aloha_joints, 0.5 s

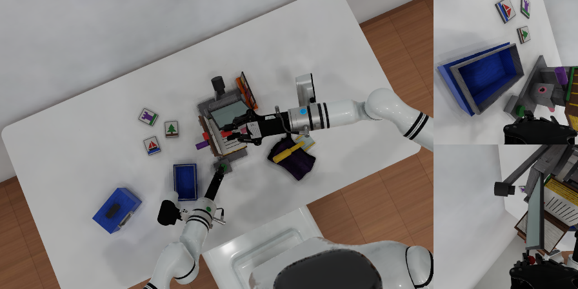R joints 22 87 -120 -83 -47 -42 -134, 371 -14 263, 30 92 -26, -72 4 -69, 20. L joints -20 -92 156 97 2 -26 223, 304 44 55, 46 -53 -71, 47 -54 70, 0. Camera 275 76 1087, 10 -6 -99, -44 -90 1
[-0.348, -1.612, 2.724, 1.696, 0.038, -0.456, 3.895, 0.00, 0.384, 1.512, -2.098, -1.455, -0.812, -0.730, -2.332, 0.33]

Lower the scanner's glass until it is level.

[-0.348, -1.612, 2.724, 1.696, 0.038, -0.456, 3.895, 0.00, 0.042, 1.796, -2.042, -1.404, -0.910, -0.813, -2.997, 0.30]
